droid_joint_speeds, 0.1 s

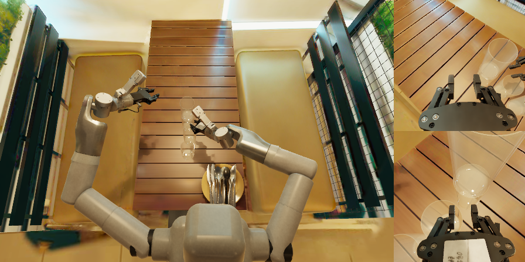R joints 96 26 -105 -92 108 26 -21, 544 74 187, 54 55 -64, 71 -70 1, 24. L joints -99 57 82 -71 -66 42 -45, 607 263 365, 60 -59 -54, -70 -71 0, 29. Camera 68 54 1231, 39 0 -92, 4 -100 1

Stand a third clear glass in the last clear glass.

[-0.16, -0.06, -0.09, 0.10, -0.15, -0.16, 0.06, 0.66, 0.00, 0.00, 0.00, 0.00, 0.00, 0.00, 0.00, 0.57]
